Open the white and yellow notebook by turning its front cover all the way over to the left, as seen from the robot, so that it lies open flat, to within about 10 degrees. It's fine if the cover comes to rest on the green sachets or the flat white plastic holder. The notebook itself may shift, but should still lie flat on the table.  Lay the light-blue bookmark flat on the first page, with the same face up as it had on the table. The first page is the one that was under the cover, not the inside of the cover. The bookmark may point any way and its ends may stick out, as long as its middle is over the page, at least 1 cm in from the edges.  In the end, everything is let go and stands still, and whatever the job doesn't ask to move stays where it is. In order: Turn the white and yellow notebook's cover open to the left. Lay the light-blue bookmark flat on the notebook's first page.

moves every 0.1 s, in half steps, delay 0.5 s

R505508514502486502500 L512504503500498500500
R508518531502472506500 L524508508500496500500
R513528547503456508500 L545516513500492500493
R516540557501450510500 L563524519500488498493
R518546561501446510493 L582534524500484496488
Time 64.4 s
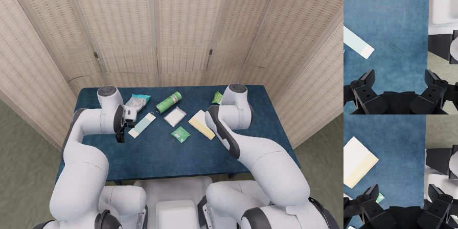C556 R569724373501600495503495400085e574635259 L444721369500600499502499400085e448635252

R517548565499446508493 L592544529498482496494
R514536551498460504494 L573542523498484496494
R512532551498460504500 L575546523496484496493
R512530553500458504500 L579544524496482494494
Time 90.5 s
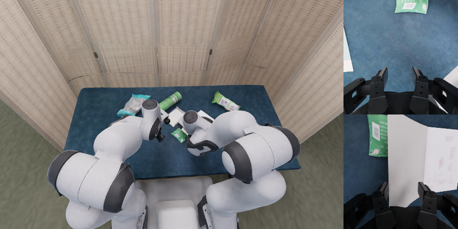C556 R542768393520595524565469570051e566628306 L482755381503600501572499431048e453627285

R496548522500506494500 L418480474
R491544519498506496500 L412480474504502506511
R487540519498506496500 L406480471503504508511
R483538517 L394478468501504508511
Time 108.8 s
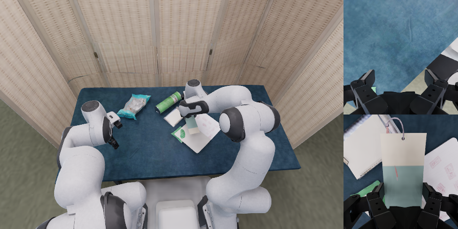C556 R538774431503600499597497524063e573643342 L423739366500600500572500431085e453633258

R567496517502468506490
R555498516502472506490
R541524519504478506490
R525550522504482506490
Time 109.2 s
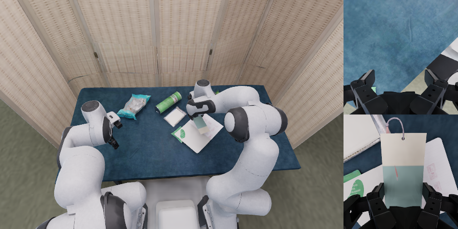C556 R551774431503600499593498538063e578642340 L423739366500600500572500431085e453633258

R510556523504484506490
R502568526502488504490
R500570530502492504490
R498560534502494502490
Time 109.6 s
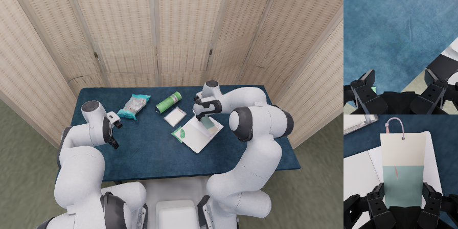C556 R563775430502600498587499550063e582642340 L423739366500600500572500431085e453633258

R497546538
R497530542
R497518544
R499506546504498498522
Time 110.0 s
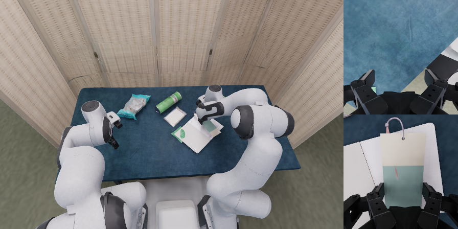C556 R565784428500600498584501554063e584645343 L423739366500600500572500431085e453633258

R499502546504498498522
R499502546504500498522
R499502546504500498513
R499502546
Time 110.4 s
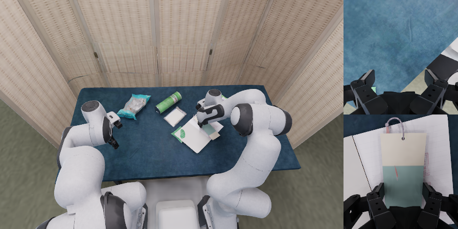C556 R565791427499600498583502556063e586648346 L423739366500600500572500431085e453633258

R499502544
R499500542
R500500534
R502496524
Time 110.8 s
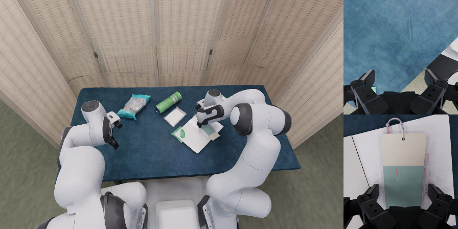C556 R565791427499600498583502556085e585649347 L423739366500600500572500431085e453633258

R503496512
R504494502
R502494496
R501474492
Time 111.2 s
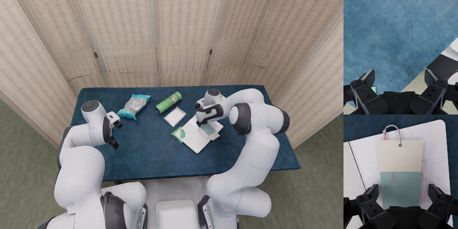C556 R565792430500600499583501556085e585650348 L423739366500600500572500431085e453633258

R501454492
R501420480
R500388468
R501368436
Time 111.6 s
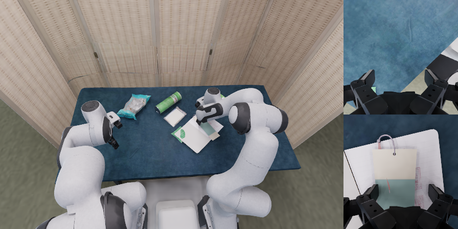C556 R565792433500600500583500556085e585651350 L423739366500600500572500431085e453633258

R503360402
R507396404
R510410382
R511420370
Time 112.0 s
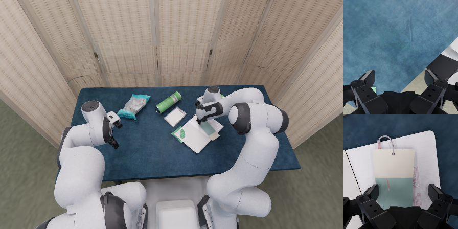C556 R565788434501600500583499556085e585649347 L423739366500600500572500431085e453633258

R507428368
R511430372
R513450403
R511468431
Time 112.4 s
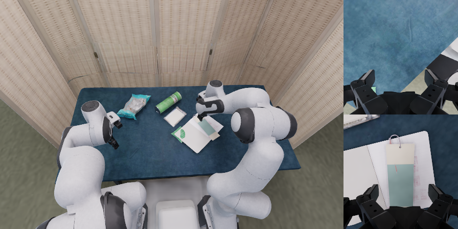C556 R565771428501600500583499555085e581639335 L423739366500600500572500431085e453633258

R509486455
R504500468
R502504474
R502504476500498506500
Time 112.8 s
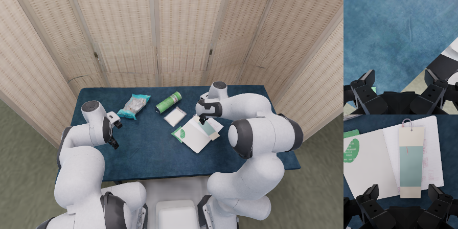C556 R565761415500600499583501555085e575632320 L423739366500600500572500431085e453633258

R503500480
R503496486
R502494494
R498494500
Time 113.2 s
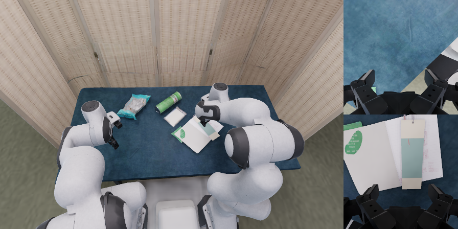C556 R566758410502600500583499556085e571629313 L423739366500600500572500431085e453633258

R498496502
hold
hold
R498504504
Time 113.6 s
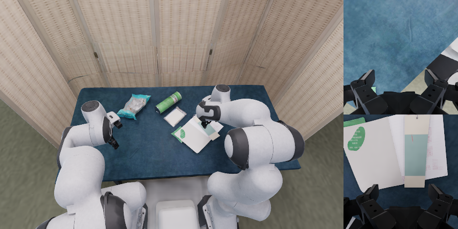C556 R567759408499600498583501556085e570629312 L423739366500600500572500431085e453633258

R498504502
R498504502
R498504502
R498504502
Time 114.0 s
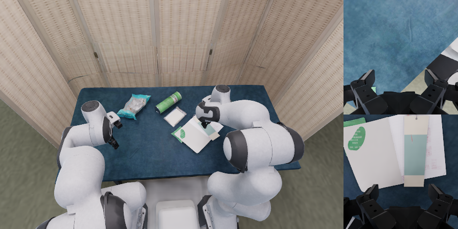C556 R567758407500600500583500556085e569629310 L423739366500600500572500431085e453633258

R498504502
R498504502
R498504502
R498504502
R498504502
R498504502
R498502502
R500502504
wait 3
R500498504
R500498504
R498498502
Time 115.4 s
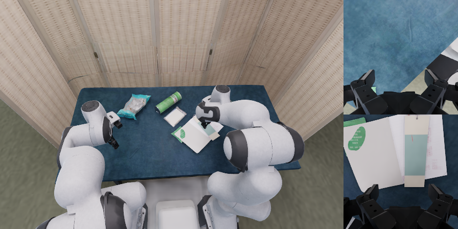C556 R566759407500600500583500556085e570629311 L423739366500600500572500431085e453633258

R500498502
hold
hold
hold
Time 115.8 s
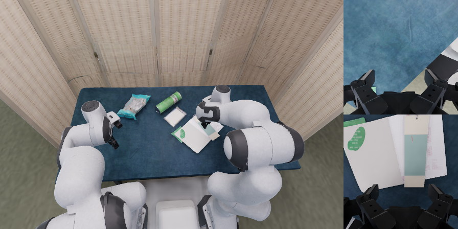C556 R566759407500600500583500556085e570629311 L423739366500600500572500431085e453633258

hold
hold
hold
hold
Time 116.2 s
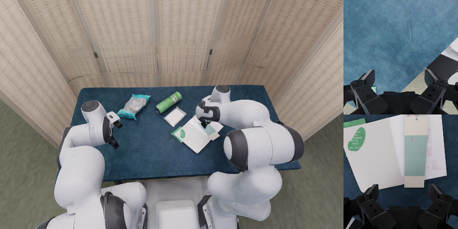C556 R566759408500600500583500556085e570629311 L423739366500600500572500431085e453633258

hold
hold
hold
hold
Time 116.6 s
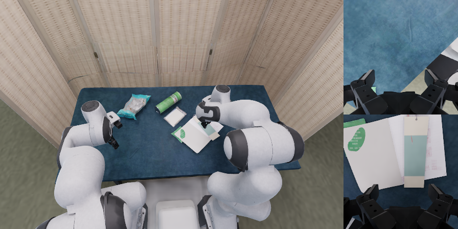C556 R566759408500600500583500556085e570629311 L423739366500600500572500431085e453633258

done
